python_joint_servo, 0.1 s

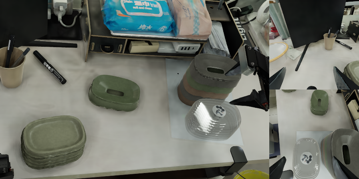R joints -14 101 88 -72 -40 -93, 360 -275 172, 19 61 -77, 98 -19 9, 82. L joints 1 2 1 -5 -6 2, 244 329 142, 98 13 -13, 12 -99 -4, 88. Camera -105 192 772, 59 -27 -76, -17 -96 21
right.servo_j([-0.248, 1.762, 1.537, -1.264, -0.701, -1.624])
right.gripper.move(0.082)
left.servo_j([0.013, 0.027, 0.016, -0.084, -0.109, 0.040])
left.gripper.move(0.088)

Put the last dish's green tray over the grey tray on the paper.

right.servo_j([-0.150, 1.727, 1.494, -1.120, -0.637, -1.455])
right.gripper.move(0.075)
